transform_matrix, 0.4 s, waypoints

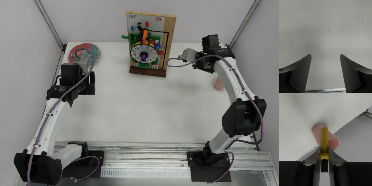R 403 -314 214, 48 -8 -87, 81 -34 48, 15. L 286 283 205, 70 -6 -71, -8 -100 0, 60. Camera -169 18 962, 49 2 -87, 1 -100 -1
right matrix: 0.332 0.811 0.482 0.403 0.938 -0.335 -0.083 -0.314 0.094 0.480 -0.872 0.214; gripper: 0.015
left matrix: 0.709 -0.080 0.700 0.286 -0.055 -0.997 -0.058 0.283 0.703 0.003 -0.711 0.205; gripper: 0.060

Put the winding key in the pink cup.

right matrix: 0.113 0.962 0.248 0.420 0.964 -0.046 -0.260 -0.385 -0.239 0.269 -0.933 0.211; gripper: 0.000
left matrix: 0.709 -0.082 0.700 0.286 -0.056 -0.997 -0.059 0.283 0.703 0.003 -0.711 0.205
